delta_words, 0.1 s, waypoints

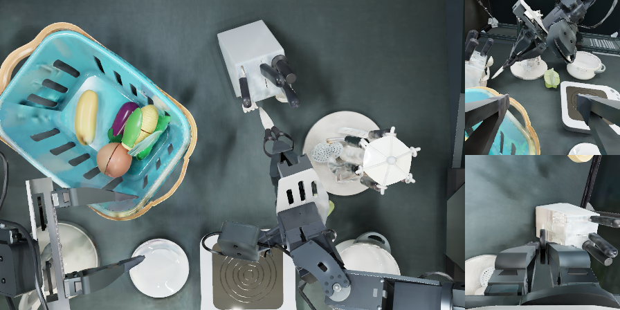R 88 617 -24, -24 71 66, -22 -71 67, 5. L -104 542 -117, 94 34 10, 13 -7 -99, 69. Camera 738, 3 100 -5, 100 -3 0

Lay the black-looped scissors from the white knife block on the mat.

R left 21 down 9 near 35 tipaway 1 ccw 4 close 5 L right 0
